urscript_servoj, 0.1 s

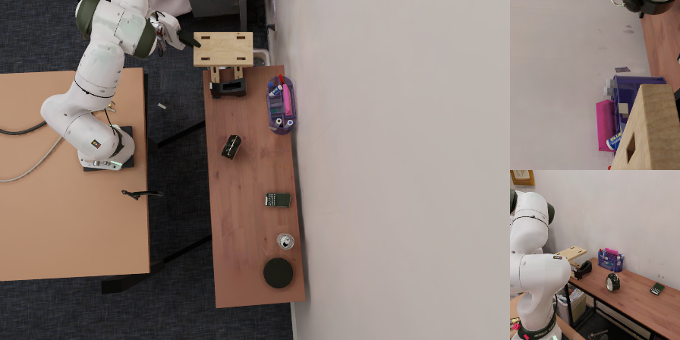R joints 46 53 31 -110 -86 64 -63, 356 370 135, 79 -61 -2, -1 1 -100, 20. Camera 510 -334 1456, 2 14 -99, 100 -9 1
servoj([0.8076, 0.9288, 0.5429, -1.9253, -1.5080, 1.1106, -1.0978])
rq_move(197)

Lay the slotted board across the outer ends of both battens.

servoj([0.8853, 1.0730, 0.4898, -1.7676, -1.5765, 1.1173, -1.1250])
rq_move(255)
